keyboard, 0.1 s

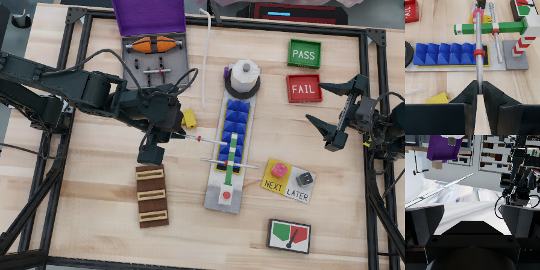R 276 771 292, -92 -3 40, -40 8 -91, 80. L -49 794 217, 65 75 -13, -19 0 -98, 6. Camera 964, 0 97 26, 100 0 0

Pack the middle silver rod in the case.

L> a1 f7 w13 q1 j1 x6
